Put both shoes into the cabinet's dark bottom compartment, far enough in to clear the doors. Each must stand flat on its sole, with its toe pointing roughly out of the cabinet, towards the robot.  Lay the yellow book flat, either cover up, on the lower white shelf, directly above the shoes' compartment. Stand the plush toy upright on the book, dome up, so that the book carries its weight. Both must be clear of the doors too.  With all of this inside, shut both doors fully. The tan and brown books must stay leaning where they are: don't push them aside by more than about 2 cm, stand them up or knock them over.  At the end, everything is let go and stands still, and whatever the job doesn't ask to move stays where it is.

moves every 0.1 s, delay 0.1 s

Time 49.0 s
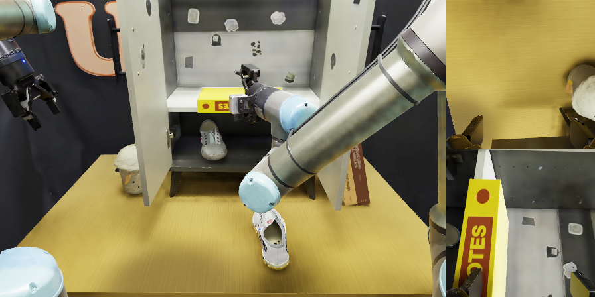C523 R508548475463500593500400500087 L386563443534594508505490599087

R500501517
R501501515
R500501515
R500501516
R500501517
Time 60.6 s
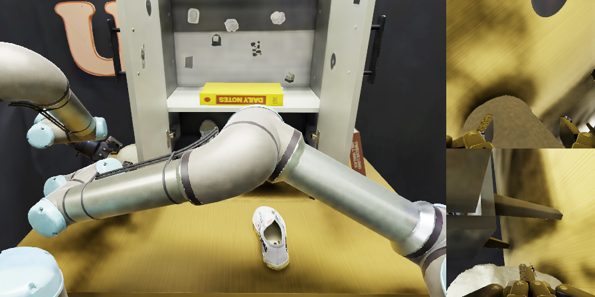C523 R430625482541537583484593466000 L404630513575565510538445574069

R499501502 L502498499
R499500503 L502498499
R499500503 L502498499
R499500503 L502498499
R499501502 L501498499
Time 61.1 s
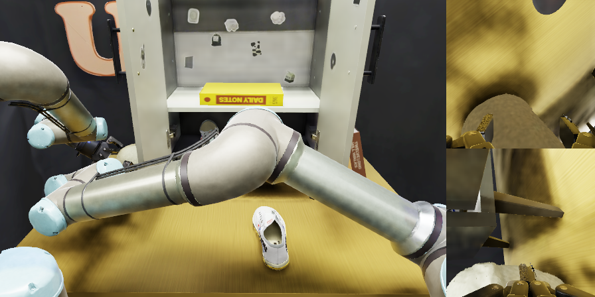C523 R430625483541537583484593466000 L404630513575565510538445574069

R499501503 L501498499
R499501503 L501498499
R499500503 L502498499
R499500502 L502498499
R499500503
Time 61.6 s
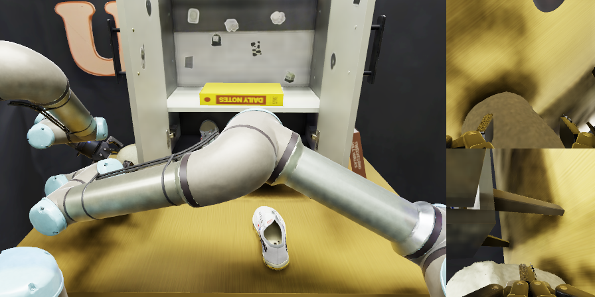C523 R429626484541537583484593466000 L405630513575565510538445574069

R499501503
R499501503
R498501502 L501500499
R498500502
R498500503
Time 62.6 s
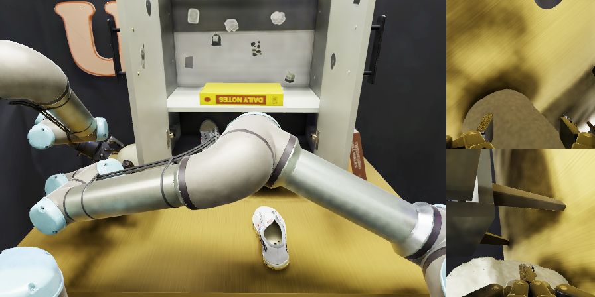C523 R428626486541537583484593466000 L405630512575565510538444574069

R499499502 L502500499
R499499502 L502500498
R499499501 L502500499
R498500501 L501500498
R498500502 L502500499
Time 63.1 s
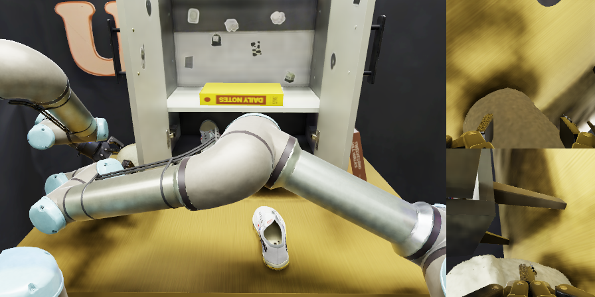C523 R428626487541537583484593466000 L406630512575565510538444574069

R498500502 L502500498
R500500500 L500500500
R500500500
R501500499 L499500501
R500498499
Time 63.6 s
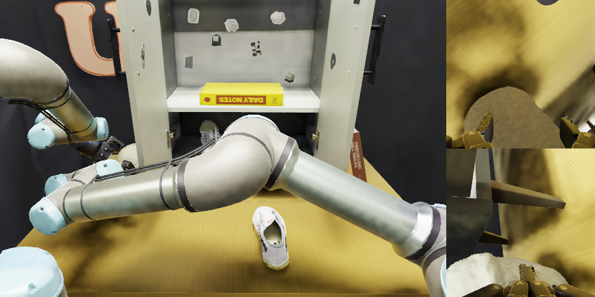C523 R428627487541537583484593466000 L406629511575565510538444574070

R500498499
R499497500 L500502500
R499497500 L500502500
R499497500
R499498500
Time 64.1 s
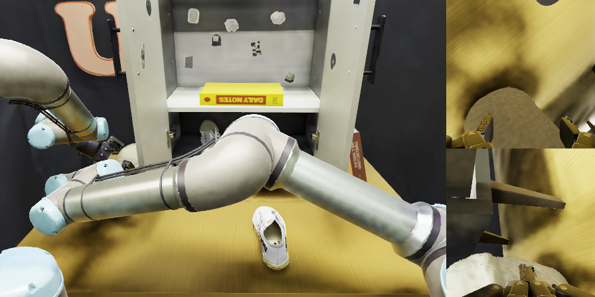C523 R428627487541537583484593466000 L406629512575565510538444574070

hold
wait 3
R499499500 L501501499
R499498501 L501502498
R499487485500499500500 L501491482
R500478468500497500500 L501479466
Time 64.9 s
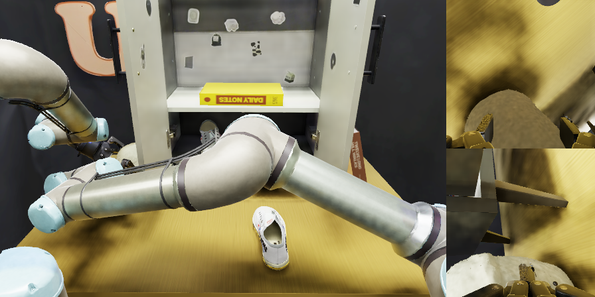C523 R427625486541537583484593466000 L406630511575565510538444574070

R501469455500497501500 L501469453
R501468455500497501500 L501468453
R500469455500497501500 L501468453501499500500
R501469455500497500500 L501468453
R501468456500497500500 L501468454
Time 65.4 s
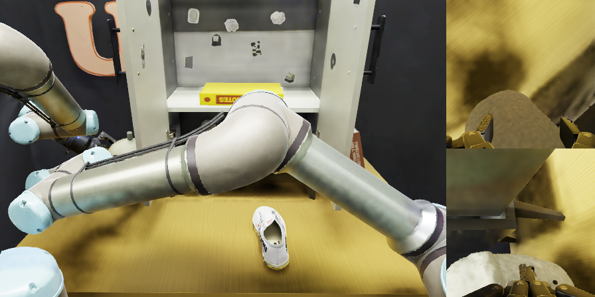C523 R427612466536538585485593465000 L406616490575565512537444574070

R501468456500497500500 L501469454500499501500
R502469457500495500500 L500469453
R503470457500494500500 L500469453500497501500
R503480473500496500500 L500480469
R501491489 L500491486
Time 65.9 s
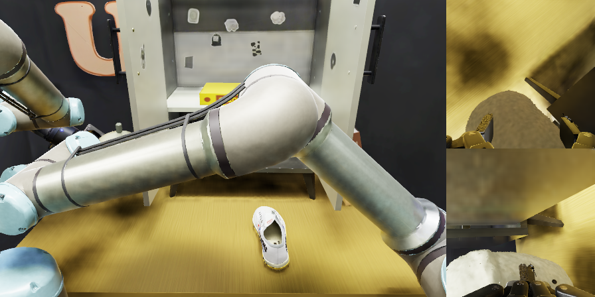C523 R427598447530538588488593464000 L405602470574566514535444575070

R500500501
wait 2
R500502501
R500502501
R500502501
R501502501
R501502501
R502491487500497500500 L501490483500498501500
R503480472500494500500 L502479466500496501500
R505470460500491500500 L502469452500493501500
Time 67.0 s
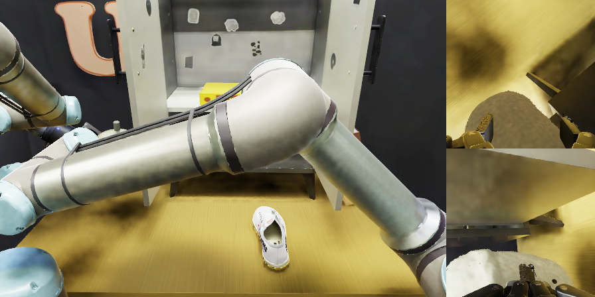C523 R427595443528538588489593464000 L405599466573566516534444576070

R505469461500491500500 L501469453500493501500
R506469462500490500500 L501470453500492501500
R507469463500490500500 L501470453500491501500
R508469463500489501500 L502470453500489502500
R508469464500488501500 L503470453500489502500
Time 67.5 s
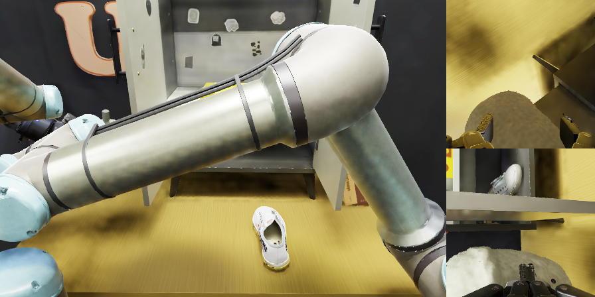C523 R429582425514538591495592462000 L405585445570567526524444579070

R510469464501488500500 L505470454501490502500
R512469464501488500500 L507470455501490502500
R516468464501491500500 L512469456500492502500
R518468464500492501500 L515469457500493502500
R522468464500495500500 L521469459500495501500
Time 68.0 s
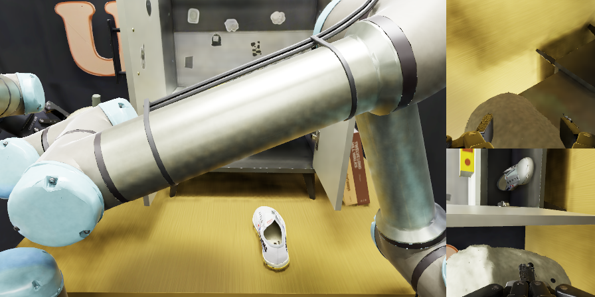C523 R435567408499537593501593463000 L408571425563569536515444582070

R525470465500495500500 L524470460500496501500
R529470466 L529470463
R531470468 L531470466
R534470473 L535469472
R534470477 L536470476500501499500
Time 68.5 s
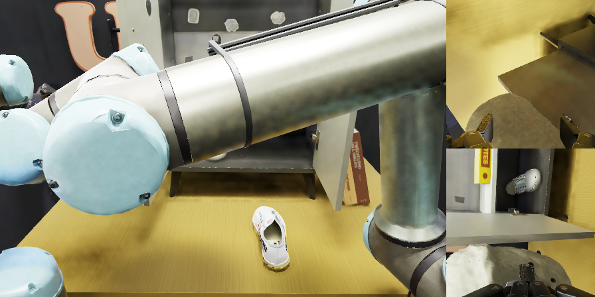C523 R447554393495537593503593463000 L420558409561570538512444582070

R534472484 L536472482
R533473488 L535473486500502499500
R531476494 L533475492501502499500
R529478496 L531477495500503498500
R517487499 L519486497
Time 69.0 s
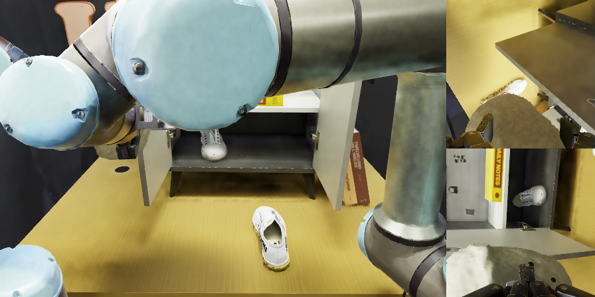C523 R462542387495537593503593463000 L435546404563569537513444582070

R507494500 L509493498
hold
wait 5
R510493502500501500500 L511493499
R520486502 L522486500500502498500
R530479504 L532479502500502498500
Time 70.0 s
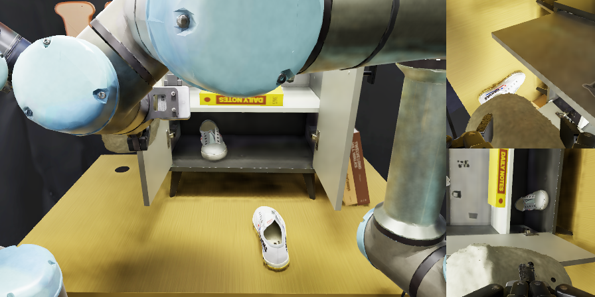C523 R467538387495538593502593463000 L440543404564568536513444582070

R531477505500501501500 L534477503500502498500
R531478508 L533477505
R529478508 L531477504500501498500
R530476512 L531475506500499498500
R532474514 L534474508500498498500
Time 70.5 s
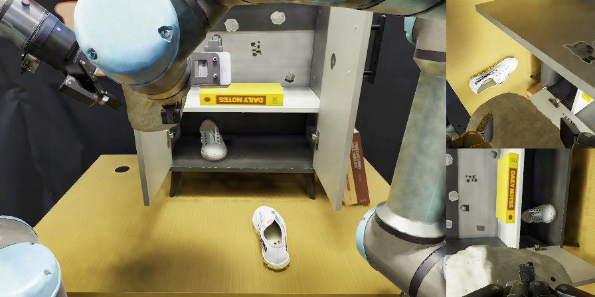C523 R481528390496538593502593462000 L454533406565567536512444582070

R534471519 L535470511500495499500
R534470522500499500500 L534470512500494500500
R533468526 L532468514500491500500
R532467529500498500500 L531469516499490501500
R530467532501497500500 L529469518499488501500
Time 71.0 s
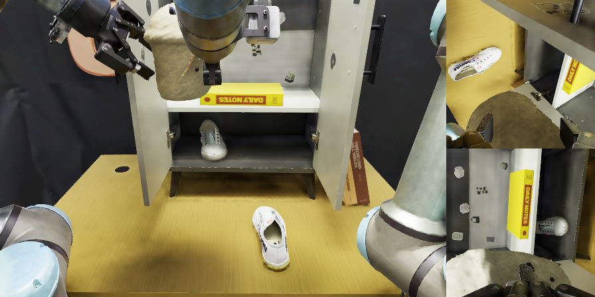C523 R497515399495538592502592462000 L468519412561566544502443582070

R529467533501496500500 L528469519499487502500
R526468533501496500500 L526470518500486502500
R525470533500497500500 L525471518499485503500
R516480523 L518481512499490502500
R508489514 L511491506499495501500
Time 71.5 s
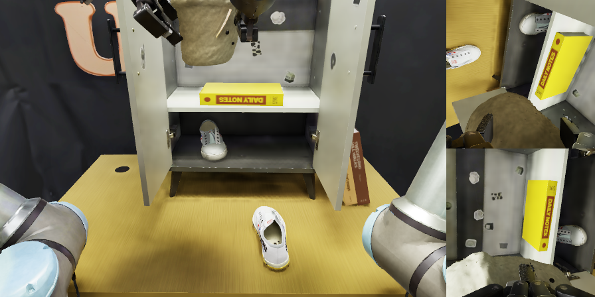C523 R509501413491538592504592462000 L479505421548568556485444581070

R501497505 L505499501
R501497505501499500500 L505498501500499500500
R501498504 L505498501
R500498504 L505498501500498500500
R500498504 L504499500
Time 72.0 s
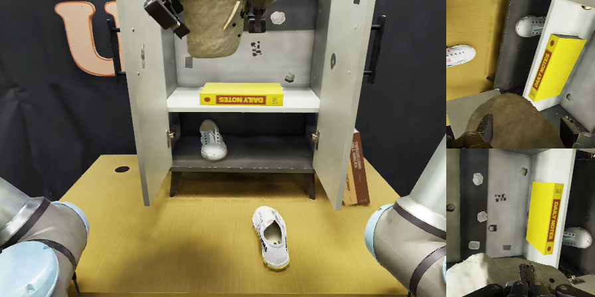C523 R511500415490538592504593462000 L480504422546568557483444581070

R500498503 L504499500
R500498503 L504500500499500501500
R500499503500499500500 L504500500
R499498503 L504500500
R499499502 L504500499500500500500
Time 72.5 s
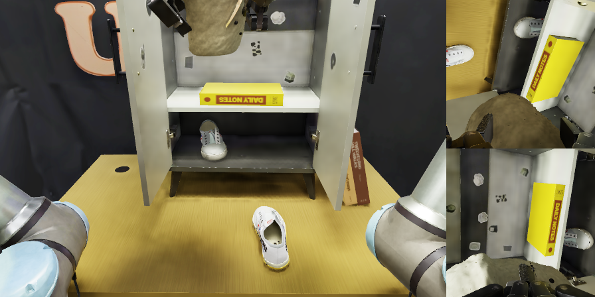C523 R512499416489538592505592462000 L480503423545568558482444581070

R499498502 L504500499
R499498502 L504500499
R499499502 L503500499499500500500
R499499502 L504500499
R499499502 L504500499
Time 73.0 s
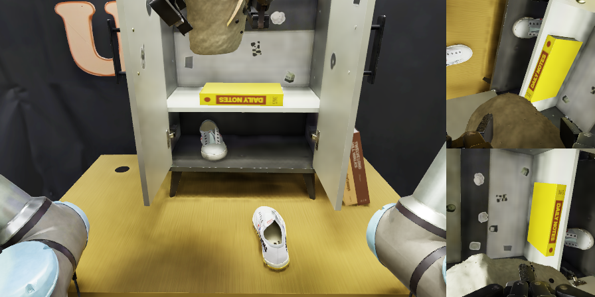C523 R512499417489538592505592462000 L481502423544568558481444580070

R499498502 L504500500500499500500
R499498503 L504500500
R499499502 L504500499
L503501499
L503502498
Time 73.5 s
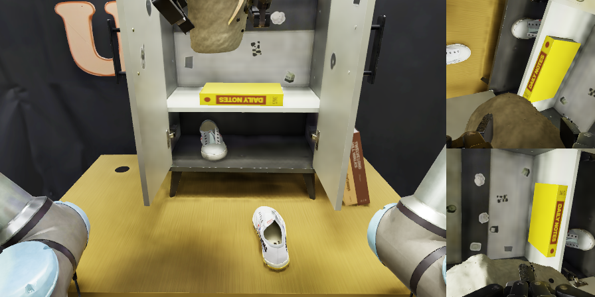C523 R513498418489538592505592462000 L481502424543568559479444580070

L503502498
L503502498
L503502498
L502502498
L502502498
L503502498
R501498505501498500500 L504500501499499501500
R503496510 L506498504499496501500
R505495515 L507496507499494501500
R504496511500499500500 L506497506500496501500
R503498512 L506498506500496501500
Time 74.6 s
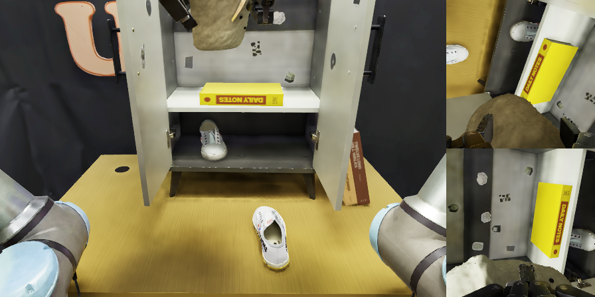C523 R514497422487538592505593463000 L483500426539569561475444579070

R503498513500498500500 L505499506500496500500
R502499512 L505500506499495500500
R502499512 L505499506499496500500
R502499513500499500500 L505499507499494501500
R502500511 L505500506500496501500
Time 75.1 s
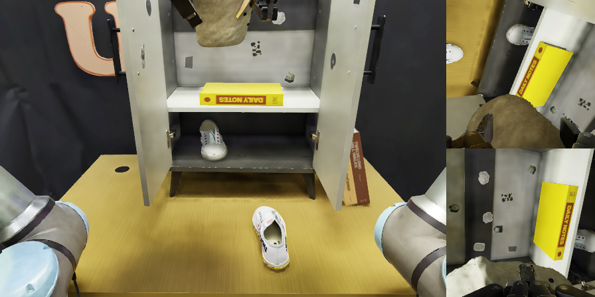C523 R516496427485538591506593463000 L484500429534569564469444577070

R502501511500498500500 L505501506500495501500
R501501512 L505501506500496500500
R501502511 L504501505499496500500
R500502510500499499500 L504501505499496500500
R499503512 L504501507499495501500
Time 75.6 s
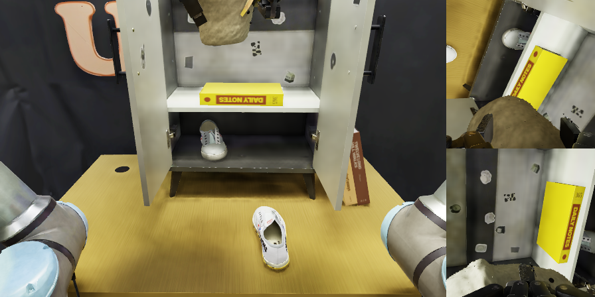C523 R518495432484537591506593463000 L485500432529569566464444575070

R500503511 L504501506500495501500
R499504511500498500500 L503502507500496501500
R499504511 L504502507500496500500
R500504514 L504502508500496500500
R500504514499499499500 L504502508500495500500
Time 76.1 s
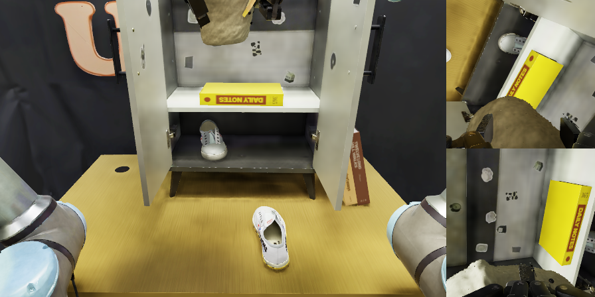C523 R519495438482537591507593464000 L486500435523570568459444572070

R499506514 L504503509500495500500
R499506516499498499500 L504504511499495500500
R498505510 L503503507
R498505511 L504503507499497500500
R498506511500498500500 L504503508500497500500
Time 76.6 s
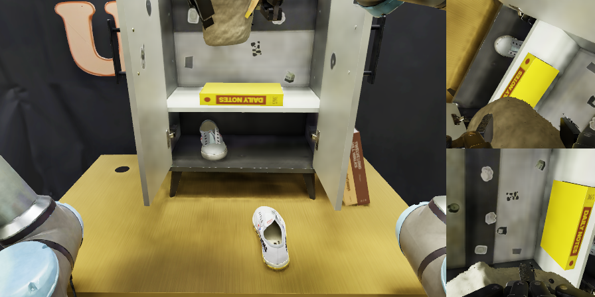C523 R519496443480538591508593463000 L487501439519570569455444569070

R499507516 L504504512500496500500
R498508514 L504504511500496500500
R498508515 L504505512500497500500
R498509515 L504505512500498500500
R498509515499498499500 L504506513500499500500
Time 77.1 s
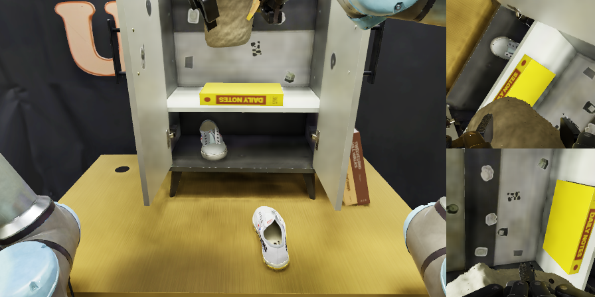C523 R520498450479537591508593464000 L488503445515570570451444566070

R499509515 L504507513499498500500
R499509515 L504507513
R498508511 L504505509
R498508510 L503505509500500500500
R498509511 L503507511
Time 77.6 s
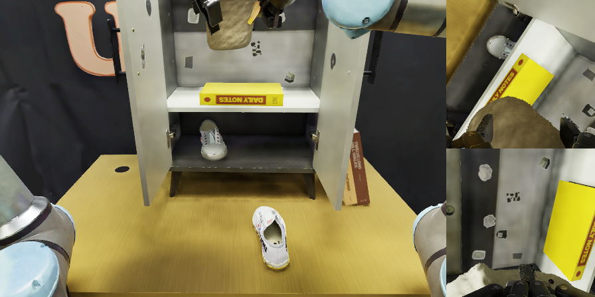C523 R521500456478537590508593464000 L490505450513570570449444566070

R498511514 L503509514
R498511515 L504509514
R498511514 L504509514
R499511515 L504509514
R498510512 L503508511
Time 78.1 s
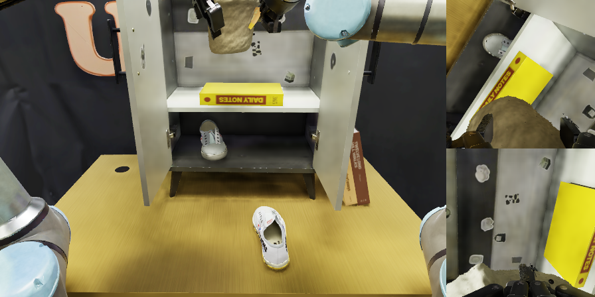C523 R522504463479537590508593464000 L490508456513570570449444565070

R498510512 L503508511
R498510512 L504508512
R498511514 L504509514
R498511514 L504509514
R498511514 L503509514
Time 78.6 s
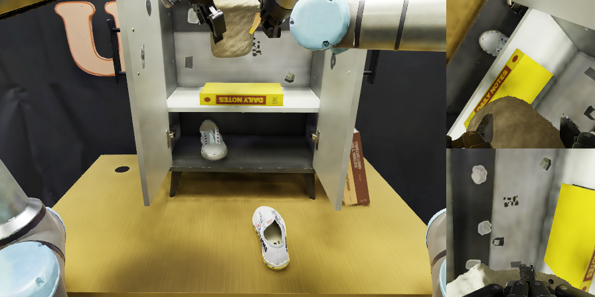C523 R523507469479537590508593464000 L491511462513570570449444565070

R498511514 L504509514
R498510512 L503508512
R498510512 L504508512
R498510513 L504508513
R498511514 L504509514
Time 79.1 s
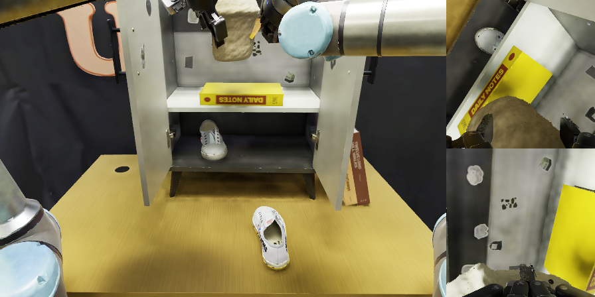C523 R524510475479538590509593463000 L492514468513570570449444565070

R498510514 L504509514
R498509514 L504508514
R498509515 L504509514
R497508512 L503507512
R498508512 L504507511
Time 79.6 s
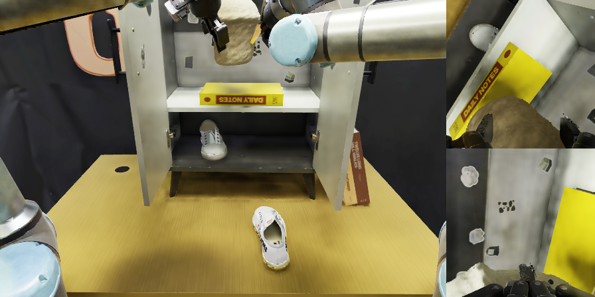C523 R525514481479538590509593463000 L493518475513570570449444565070

R498509512 L504508512
R498509514 L504508514
R498509514 L504508514
R498509515 L504508514
R498509515 L504508514
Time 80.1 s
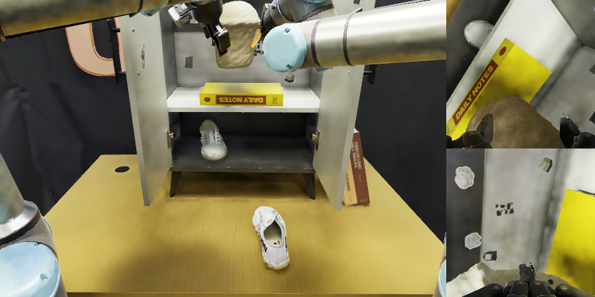C523 R526517487479538590509593463000 L494521481512570570449444565070

R498508513 L504507512
R498508512 L504507512
R498508512 L504507512
R498509514 L504508514
R498509514 L504507514
